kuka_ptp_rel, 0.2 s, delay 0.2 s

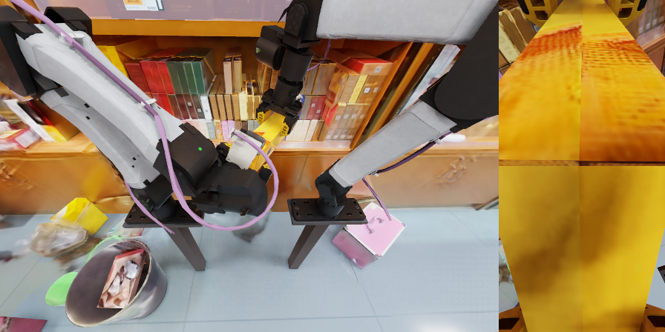R joints 41 70 68 -77 -4 73, 162 -76 687, 10 16 -98, -52 -83 -19, 50. L joints -113 69 29 -29 -76 -56, 73 -9 648, 86 -46 -23, -50 -84 -22, 87. Camera -252 5 928, 73 -3 -69, -2 -100 1

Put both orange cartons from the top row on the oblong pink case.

R: GRIP(8.9)
L: PTP_REL {A1 -0.05, A2 0.25, A3 -0.06, A4 0.51, A5 -0.44, A6 -0.03}
L: GRIP(93.0)
